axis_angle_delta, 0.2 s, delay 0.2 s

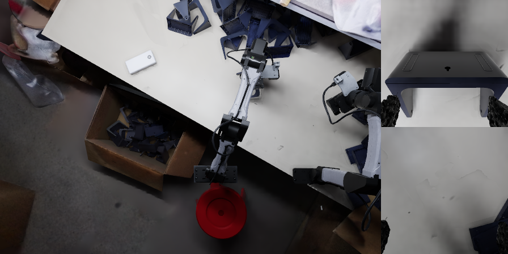R 328 -250 965, 28 5 -96, 53 -84 11, 93. L 438 44 856, 0 -24 -97, -100 -4 1, 77. Camera 137 215 1939, 8 11 -99, 0 -99 -11

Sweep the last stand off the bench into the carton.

right gripper: 9.4
left position: 0.0 -4.8 -3.2; rotation: -0.48 0.00 0.88 1.0; gripper: 7.8
